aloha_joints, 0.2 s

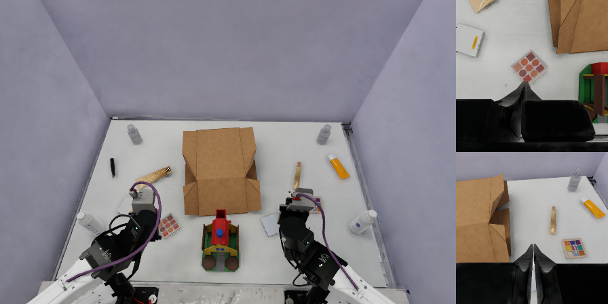R joints 48 43 31 -5 50 15, 261 -206 217, 98 -7 -18, -8 -100 -2, 0. L joints -44 43 39 -42 -32 -30, 207 214 152, 79 -2 -61, 0 -100 3, 0. Camera -86 -35 980, 56 2 -83, 2 -100 -1
[-0.767, 0.749, 0.680, -0.725, -0.554, -0.532, 0.00, 0.841, 0.749, 0.534, -0.083, 0.873, 0.254, 0.00]

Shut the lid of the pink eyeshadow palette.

[-0.846, 0.788, 0.603, -0.666, -0.629, -0.633, 0.00, 0.907, 0.767, 0.444, -0.002, 1.009, 0.334, 0.00]
